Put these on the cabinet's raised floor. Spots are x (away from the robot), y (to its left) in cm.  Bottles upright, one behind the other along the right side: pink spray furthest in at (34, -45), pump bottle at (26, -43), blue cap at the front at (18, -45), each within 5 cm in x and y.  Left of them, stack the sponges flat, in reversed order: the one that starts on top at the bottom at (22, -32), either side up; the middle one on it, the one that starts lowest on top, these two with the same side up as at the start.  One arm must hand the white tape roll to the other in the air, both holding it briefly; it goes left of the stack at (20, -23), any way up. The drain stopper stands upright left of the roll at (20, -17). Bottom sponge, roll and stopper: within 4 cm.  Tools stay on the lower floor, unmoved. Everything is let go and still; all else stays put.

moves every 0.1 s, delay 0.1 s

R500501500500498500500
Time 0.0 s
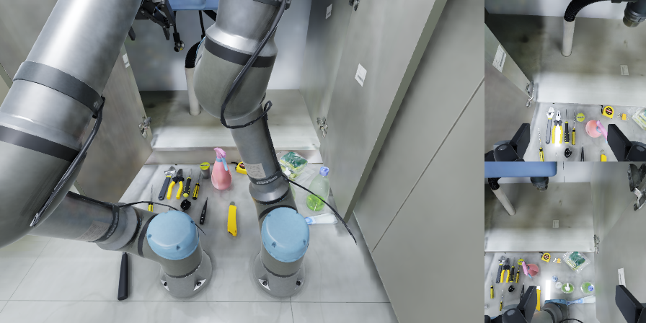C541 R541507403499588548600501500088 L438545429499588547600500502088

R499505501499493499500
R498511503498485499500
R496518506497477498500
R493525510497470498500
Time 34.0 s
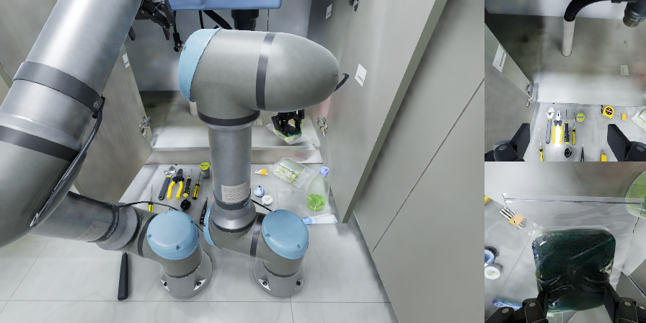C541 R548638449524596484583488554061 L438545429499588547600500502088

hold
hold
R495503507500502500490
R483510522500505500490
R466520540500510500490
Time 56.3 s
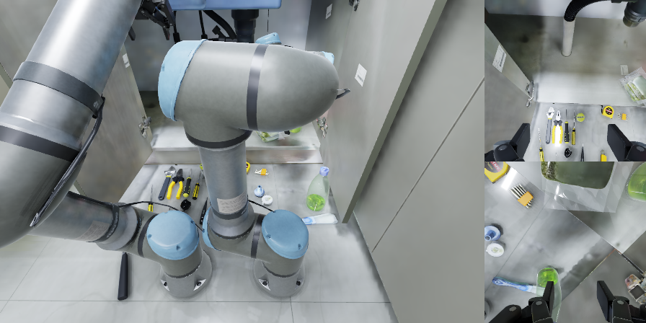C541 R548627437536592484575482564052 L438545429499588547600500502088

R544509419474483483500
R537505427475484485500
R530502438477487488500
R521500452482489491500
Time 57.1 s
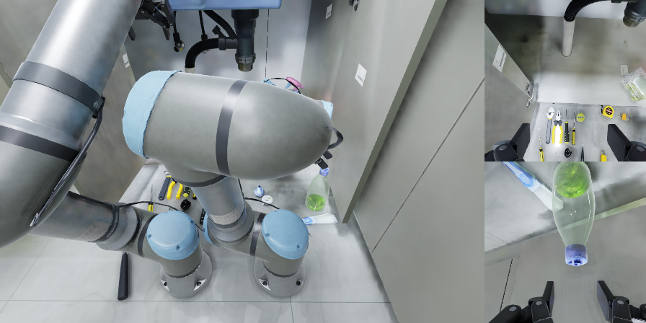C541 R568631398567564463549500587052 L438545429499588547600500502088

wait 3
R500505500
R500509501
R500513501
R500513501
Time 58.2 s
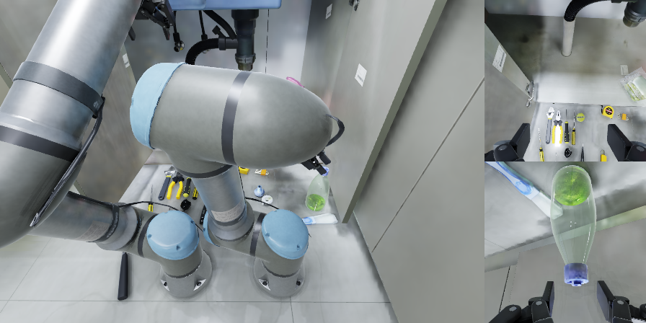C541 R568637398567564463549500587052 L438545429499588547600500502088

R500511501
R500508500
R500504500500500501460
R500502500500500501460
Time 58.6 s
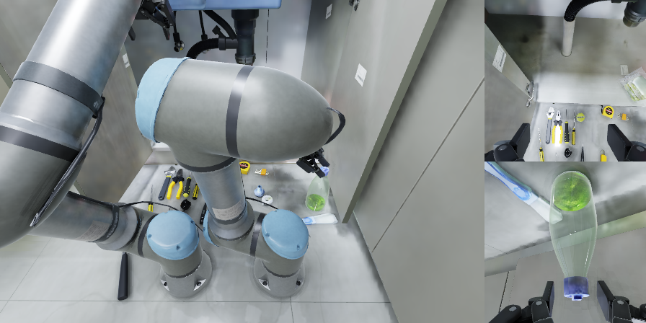C541 R568641398567564463549500587052 L438545429499588547600500502088

R500501500500500500460
R500500501500500500464
R500500500500500500469
R500500500500500500469
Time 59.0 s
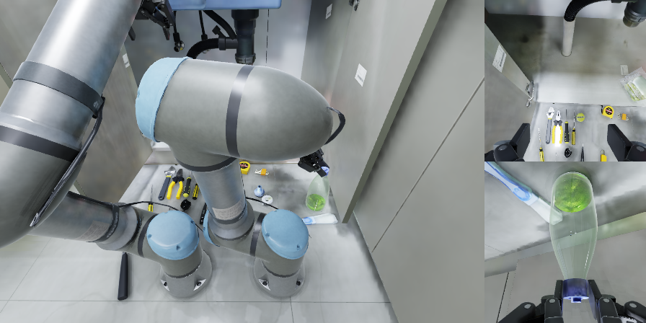C541 R568641398567565463549500587031 L438545429499588547600500502088

R500500500500500500469
hold
hold
hold
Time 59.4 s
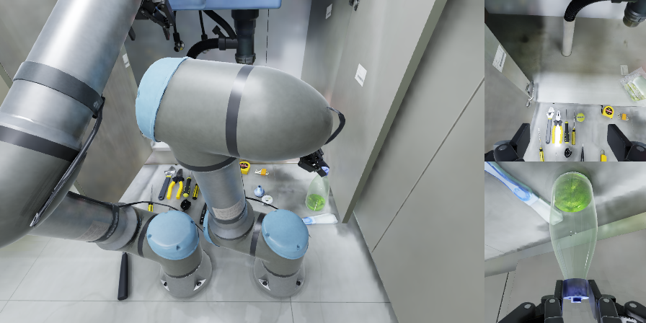C541 R568641398567565463548500587031 L438545429499588547600500502088

hold
R499495500
R499491500
R497486501
R495485501
R495478501
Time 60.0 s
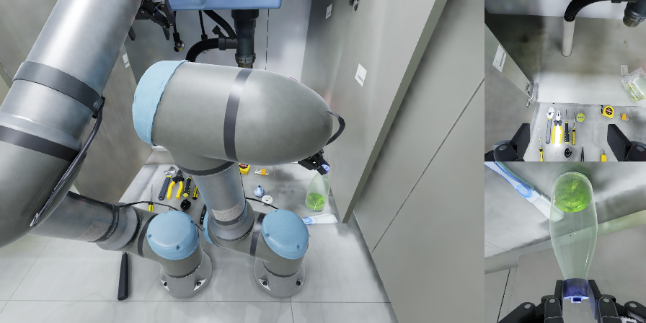C541 R568638398567565463548501587031 L438545429499588547600500502088

R497472500
R498459507
R498450513500499500490
R496450531
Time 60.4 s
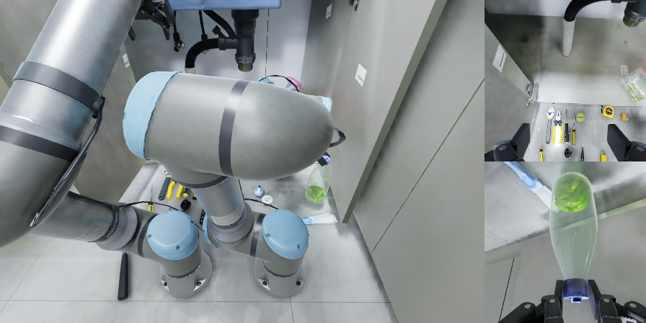C541 R566624400567565463548501588031 L438545429499588547600500502088

R494458543500498500490
R493464553
R493464552501498500490
R494469543
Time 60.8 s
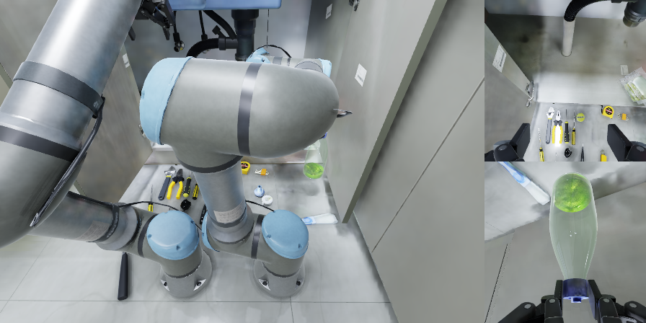C541 R564609417567565464547501589031 L438545429499588547600500502088

R495475535
R497487518
R499495508
hold
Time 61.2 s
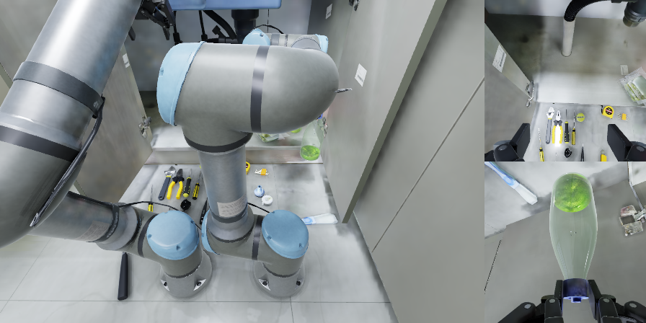C541 R563603426568565465546500589031 L438545429499588547600500502088

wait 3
R500500511500499500490
R502501539500497500490
R503505574500495500490
R503511595500494499490
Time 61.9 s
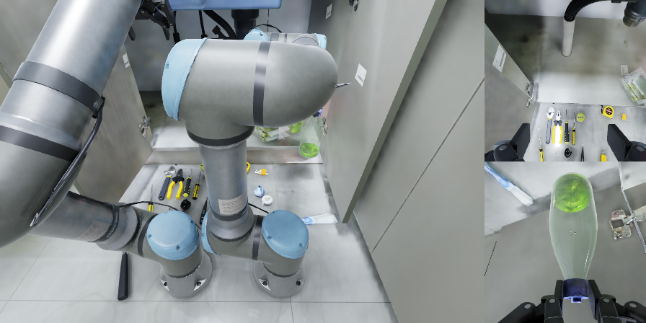C541 R564603438569565467543500590031 L438545429499588547600500502088

R501517592500494499490
R500515566499496500490
R500508532
R500502508
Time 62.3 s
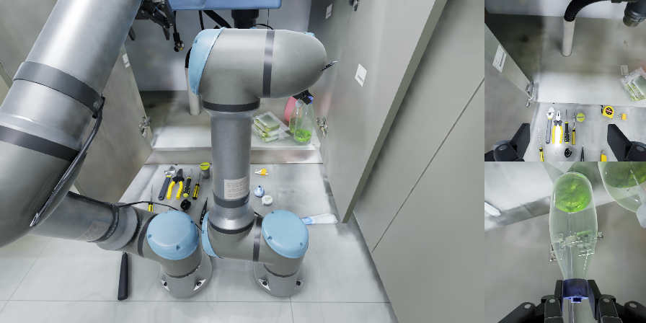C541 R564608464570565470538500592031 L438545429499588547600500502088

hold
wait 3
R499503501501499499490
R499506501
R499507500
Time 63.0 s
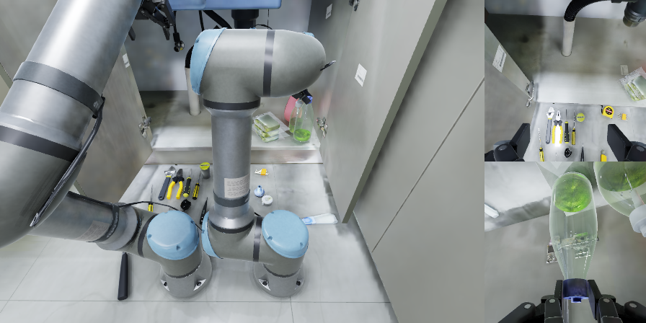C541 R564609464571564471538500593031 L438545429499588547600500502088

R500505500
R500503500500500500515
R500502500500500500515
R500501500500500500515
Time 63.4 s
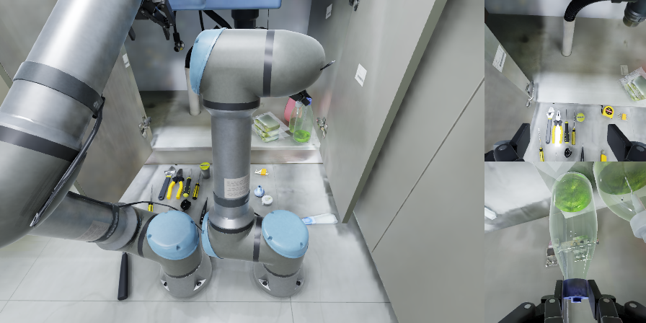C541 R564610464571564472538499593034 L438545429499588547600500502088

R500501500500500500510
R500494500
R500489500
R494477497
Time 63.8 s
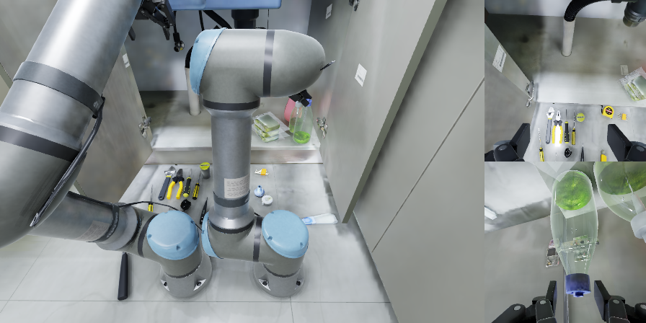C541 R564609464571564472538500593046 L438545429499588547600500502088

R487471494
R482473492
R482481492
R489490495
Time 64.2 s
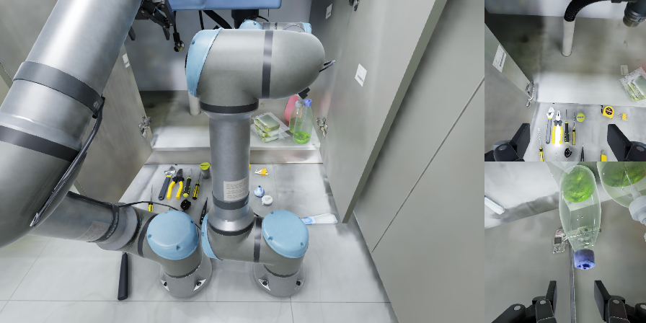C541 R559601462571564471537500593046 L438545429499588547600500502088

R495495498
hold
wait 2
R497504498501501501500
R491519491502502503500
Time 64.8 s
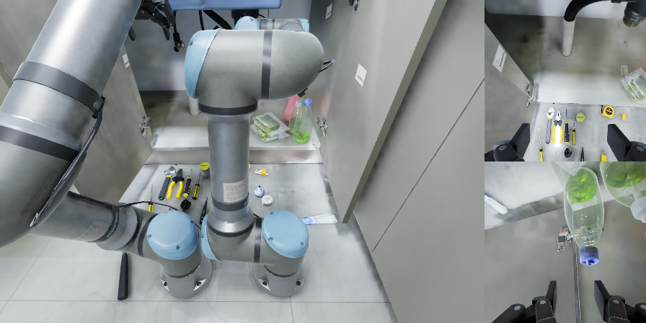C541 R557599461571564472538499593046 L438545429499588547600500502088

R481540480505504507500
R470560469507507510500
R461573460509509512500
R455582452509510514500
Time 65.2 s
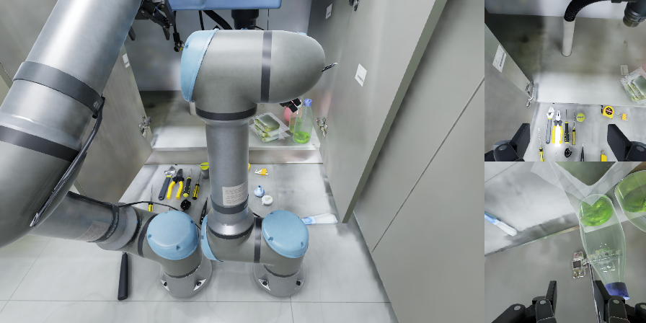C541 R549615453563573472544497590046 L438545429499588547600500502088

R451585445509511515500
R448584440509511516500
R448579439509511515500
R452571441508510514500
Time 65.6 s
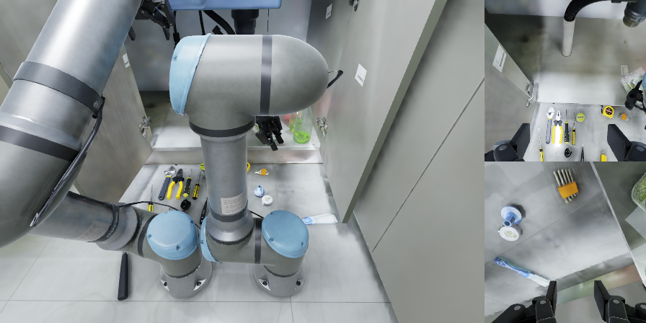C541 R531646433544586474556496583046 L438545429499588547600500502088

R459559448506509513500
R468544458504507510500
R480526473502504506500
R491512488
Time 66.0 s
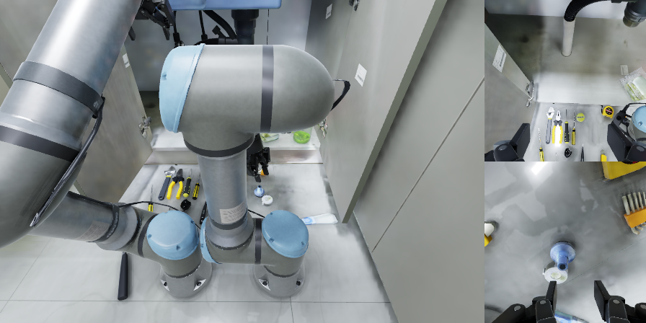C541 R516667414527594477566500575046 L438545429499588547600500502088

R498503497
hold
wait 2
R500506499
R500511499
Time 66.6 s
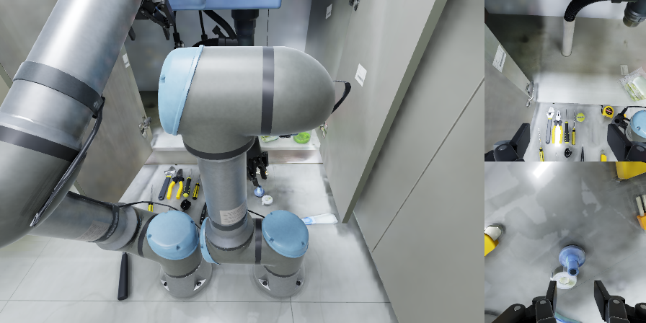C541 R516668414526594477566500575046 L438545429499588547600500502088

R500514499
R500514499
R500514499
R499514499
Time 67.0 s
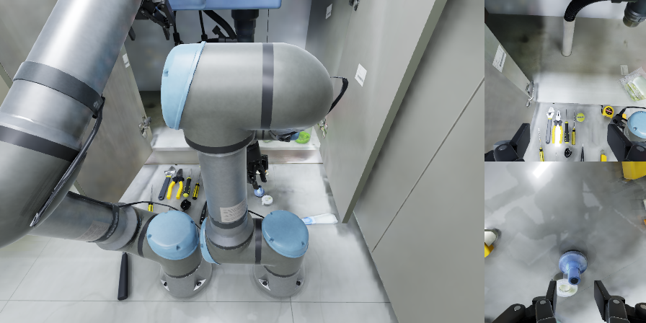C541 R516673413526594477566500575046 L438545429499588547600500502088

R499514499
R499514499
R500511499
R500508499
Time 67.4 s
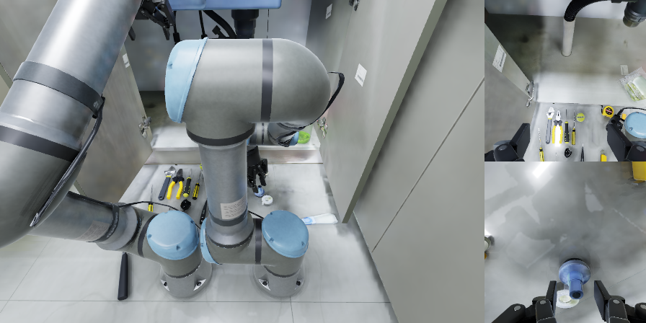C541 R515677413526594477566500575046 L438545429499588547600500502088

R500504499500500500460
R500503499500500500460
R500501499500500500460
R500501500500500501470
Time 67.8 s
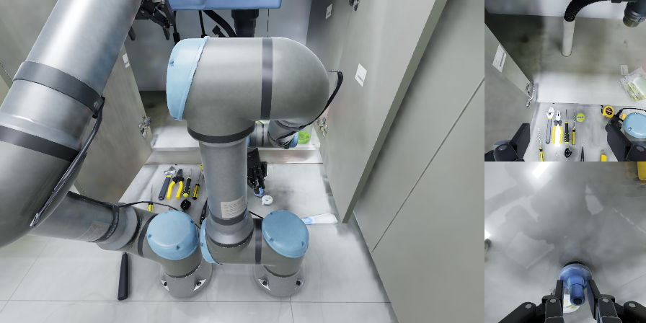C541 R515678413526594477566500575024 L438545429499588547600500502088

R500500500500500501483
R500500500500500500483
R500500499500500500483
hold
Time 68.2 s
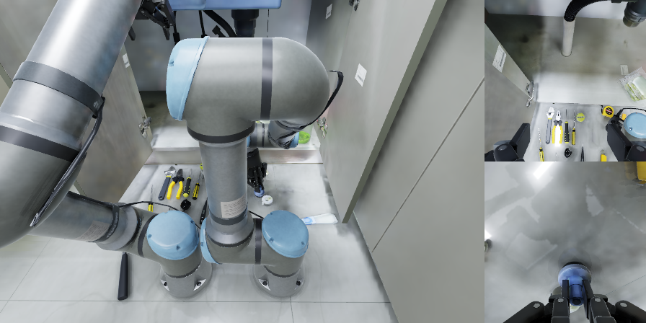C541 R515678413526594477566500575018 L438545429499588547600500502088

hold
hold
hold
R500494500
R500488500
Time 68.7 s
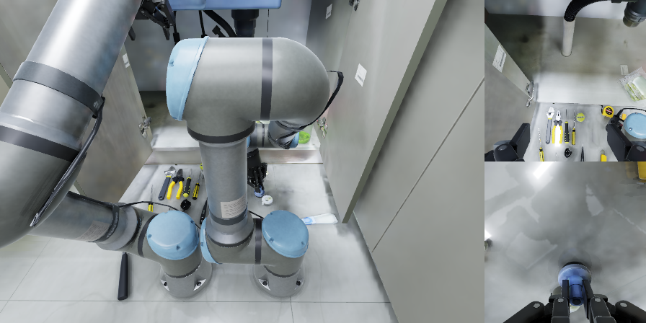C541 R515678413526594477566500575018 L438545429499588547600500502088

R500469501500507500490
R500454501500515500490
R496447508500520500490
R493452515500520500490
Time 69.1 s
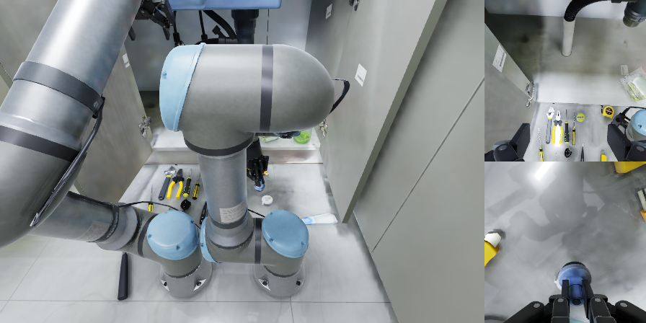C541 R515667413523594474574501567018 L438545429499588547600500502088

R486460528501519500490
R482465536501520499490
R479468541500520500490
R479468541499520500490
